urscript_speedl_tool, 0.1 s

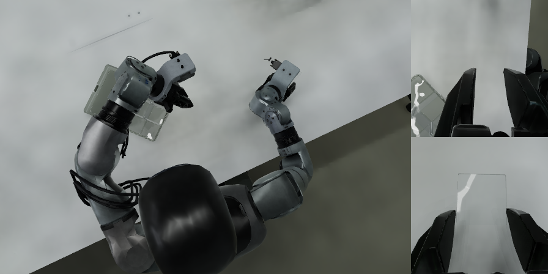R 243 804 273, 55 60 58, 76 -8 -64, 46. L -43 660 171, 58 81 -9, 42 -39 -82, 26. Camera 846, 0 99 12, 100 0 0

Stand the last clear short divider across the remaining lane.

speedl(in_tool([-0.012, -0.033, -0.070, 0.38, 0.41, -0.41]), a=5) # right
rq_move(254) # right
speedl(in_tool([0.005, 0.005, 0.021, -0.02, 0.03, 0.04]), a=5) # left
rq_move(172) # left
